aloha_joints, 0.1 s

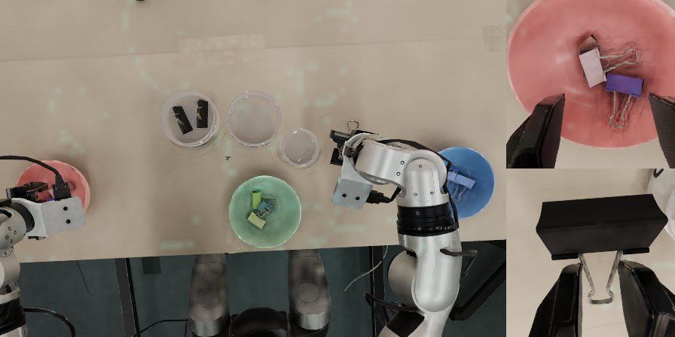R joints -90 -44 57 55 -31 -66 71, 360 -169 77, 15 -5 -99, 28 96 0, 20. L joints -53 88 -40 22 4 -5 -77, 274 358 76, 11 10 -99, -99 -5 -12, 51. Camera 338 -4 722, -2 1 -100, -3 -100 -1
[-0.919, 1.539, -0.698, 0.393, 0.075, -0.089, -1.343, 0.63, -1.565, -0.761, 0.989, 0.955, -0.534, -1.159, 1.232, 0.25]

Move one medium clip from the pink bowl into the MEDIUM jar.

[-0.945, 1.508, -0.713, 0.481, 0.095, -0.079, -1.379, 0.28, -1.546, -0.824, 0.958, 0.722, -0.483, -1.033, 1.315, 0.00]
